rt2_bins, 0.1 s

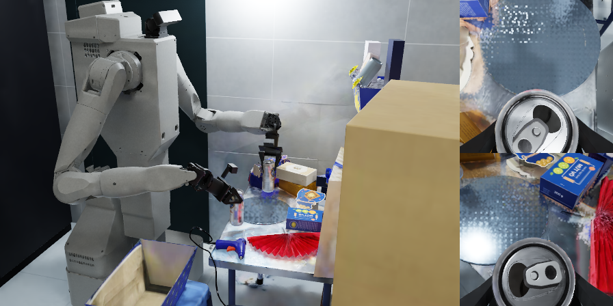R 496 -171 132, 56 58 -60, 72 -70 -1, 51. L 528 159 135, 8 -59 -81, -99 -14 0, 51. Camera 1020 -1645 884, -33 88 -34, 94 35 0

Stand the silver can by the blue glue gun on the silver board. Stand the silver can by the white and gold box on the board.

0 128 128 128 128 128 128 126 128 128 128 128 128 128 124
